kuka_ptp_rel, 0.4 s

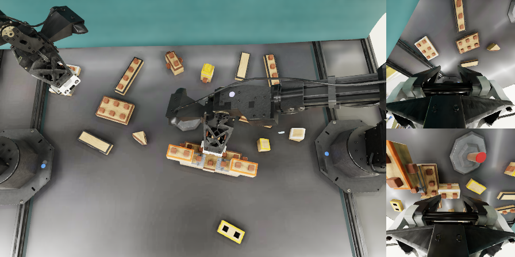R joints -10 15 15 -1 62 6, 69 -86 61, 2 -4 -100, 97 -26 3, 59. L joints 47 -19 37 1 70 -2, 182 297 146, 2 -1 -100, -65 -76 -1, 50. Camera -120 -7 704, 29 -2 -96, -3 -100 1

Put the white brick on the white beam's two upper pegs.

R: PTP_REL {A1 -0.49, A2 -3.26, A3 -1.30, A4 0.08, A5 4.76, A6 -0.44}
R: GRIP(59.6)
